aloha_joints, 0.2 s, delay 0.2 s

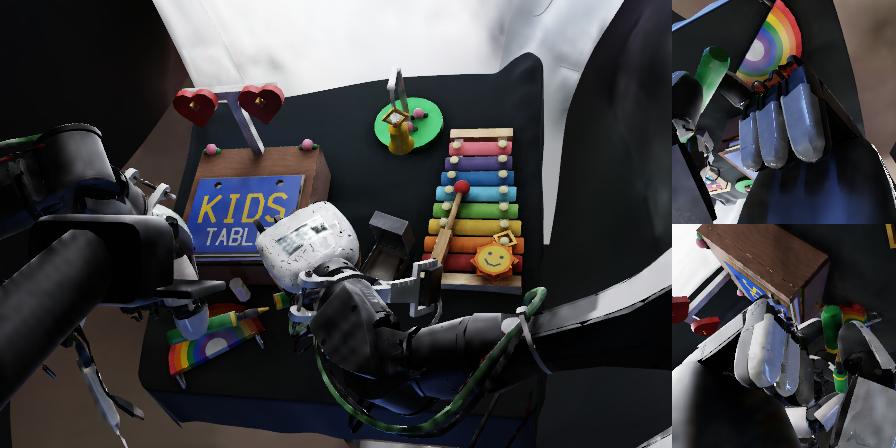R joints -37 -75 34 57 55 -123, 328 48 78, 2 49 -87, -87 -42 -25, 15, tips 14 88 73, 13 47 77, 17 73 10, 36 72 1, 51 71 -11. L joints 6 -55 43 22 86 -19, 273 143 105, -25 -71 -66, 48 50 -72, 14, tips 39 -91 71, 37 -49 73, 22 -73 14, 35 -72 0, 48 -70 -14. Camera -5 -194 724, 53 26 -80, 14 -97 -22
[0.112, -0.967, 0.752, 0.376, 1.501, -0.330, 0.15, 0.039, -0.091, 0.071, 0.037, -0.049, 0.073, 0.022, -0.073, 0.014, 0.035, -0.072, 0.000, 0.048, -0.070, -0.014, -0.642, -1.302, 0.588, 0.989, 0.953, -2.138, 0.15, 0.014, 0.088, 0.073, 0.013, 0.047, 0.077, 0.017, 0.073, 0.010, 0.036, 0.072, 0.001, 0.051, 0.071, -0.011]

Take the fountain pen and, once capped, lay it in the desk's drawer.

[0.112, -0.967, 0.752, 0.376, 1.502, -0.330, 0.00, 0.039, -0.091, 0.071, 0.037, -0.049, 0.073, 0.022, -0.073, 0.014, 0.035, -0.072, 0.000, 0.048, -0.070, -0.014, -0.633, -1.330, 0.580, 1.002, 0.966, -2.133, 0.00, 0.014, 0.088, 0.073, 0.013, 0.047, 0.077, 0.017, 0.073, 0.010, 0.036, 0.072, 0.001, 0.051, 0.071, -0.011]
